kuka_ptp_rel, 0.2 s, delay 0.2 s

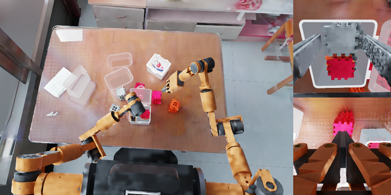R joints 146 -91 -108 -64 37 110 117, 495 -82 165, -1 34 -94, -100 -1 1, 0. L joints -104 -107 145 -95 -2 116 -148, 374 78 83, 1 -1 -100, 100 0 1, 61. Camera 68 -2 1376, 30 1 -95, 6 -100 1

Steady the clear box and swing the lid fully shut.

R: PTP_REL {A1 1.30, A2 -1.15, A3 -0.23, A4 3.08, A5 -0.61, A6 -1.56, A7 -0.48}
L: PTP_REL {A1 -0.74, A2 -0.63, A3 -0.16, A4 -1.62, A5 -0.32, A6 2.61, A7 -0.14}
L: GRIP(61.6)
